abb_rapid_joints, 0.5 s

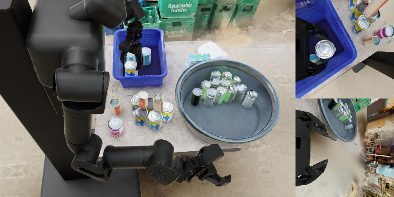R joints 7 -6 -17 -116 11 45 41, 488 -321 206, 79 23 -57, 28 -96 -1, 95. L joints -7 86 -60 -112 -20 -8 -41, 151 345 77, -16 -23 -96, -83 56 1, 72. Camera 136 -694 1222, 6 58 -81, 99 -11 0
T_ROB_R: MoveAbsJ [7.4,-6.4,-17.1,-116.0,11.0,45.3,40.6], vmax, fine, tool0;
T_ROB_R: g_MoveTo 94.6;
T_ROB_L: MoveAbsJ [-6.5,86.3,-59.5,-111.6,-19.6,-7.8,-41.0], vmax, fine, tool0;
T_ROB_L: g_MoveTo 72.0;

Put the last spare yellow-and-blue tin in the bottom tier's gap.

T_ROB_L: MoveAbsJ [-10.6,106.4,-56.9,-139.6,-7.8,2.9,-42.8], vmax, fine, tool0;
T_ROB_L: g_MoveTo 61.6;
